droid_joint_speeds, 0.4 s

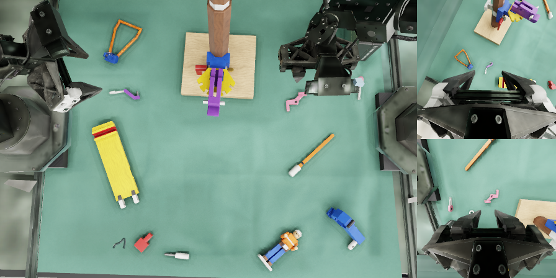R joints -29 2 33 12 62 -127, 112 -193 71, -20 -2 -98, -2 100 -2, 39. L joints 23 -49 59 1 45 -2, 87 260 181, 24 -53 -81, -91 -42 0, 73. Camera -154 8 795, 17 3 -98, 1 -100 -3

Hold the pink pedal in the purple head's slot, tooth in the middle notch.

[0.01, 0.01, 0.00, 0.00, -0.01, 0.00, 0.48, 0.00, 0.00, 0.00, 0.00, 0.00, 0.00, 0.00]
